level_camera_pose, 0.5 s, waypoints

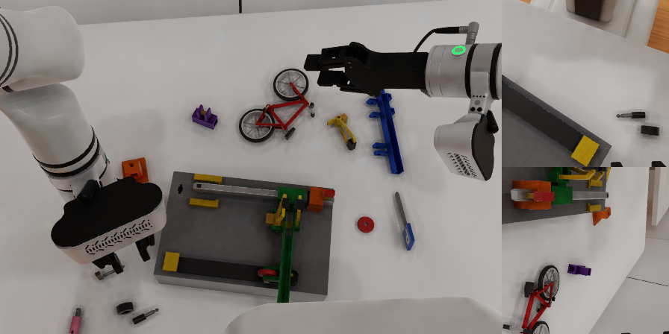R 89 570 400, -81 48 34, -51 -86 0, 32. L -150 666 191, 10 97 -22, -90 0 -45, 29. Camera 753, 0 91 43, 100 0 0
R522642350419548534449414500032 L462667298510597478410500455029

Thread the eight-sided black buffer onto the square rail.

R522642350419548534449414500033 L456668293508596475405500469030
